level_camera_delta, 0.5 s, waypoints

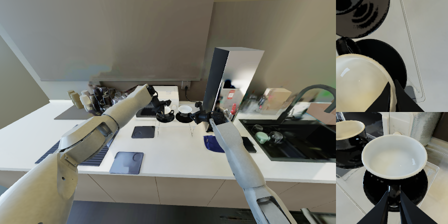R 170 480 611, -54 44 72, 80 0 60, 15. L -42 478 625, 42 91 -3, -25 8 -96, 6. Base. Camera 693, -1 59 81, 100 1 0

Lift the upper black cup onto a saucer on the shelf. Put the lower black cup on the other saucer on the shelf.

R501533503499500500485 L511524503500502503494 B500500500
